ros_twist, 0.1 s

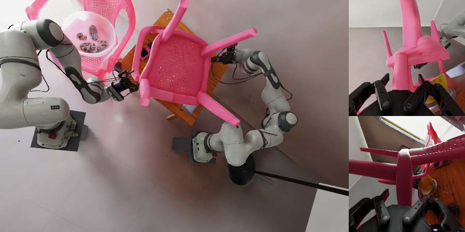R 491 -303 284, -34 93 -11, 42 4 -91, 88. L 338 86 115, 39 -69 62, -52 -71 -47, 88. Camera -58 155 1125, 18 -31 -93, 12 -93 34

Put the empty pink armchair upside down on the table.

right_twist: {linear: {x: 0.039, y: -0.107, z: 0.013}, angular: {x: 0.00, y: 0.00, z: 0.00}}
right_gripper: {position: 0.088}
left_twist: {linear: {x: -0.047, y: 0.073, z: -0.073}, angular: {x: 0.00, y: 0.00, z: 0.00}}
left_gripper: {position: 0.088}
